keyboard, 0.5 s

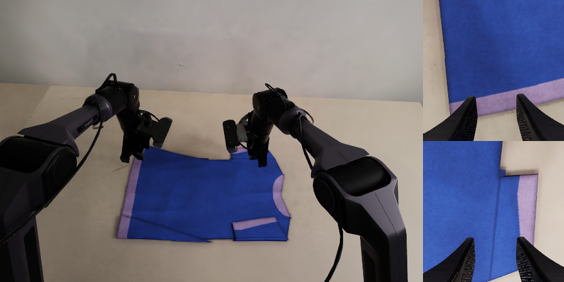R 120 648 428, -3 100 9, -11 -9 99, 35. L -203 647 426, 1 100 -3, -22 -3 -97, 35. Camera 708, 0 81 58, 100 0 0

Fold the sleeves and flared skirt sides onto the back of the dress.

R> a5 f9 w27 i2 q2 L> f8 w26 i2 e2 z2
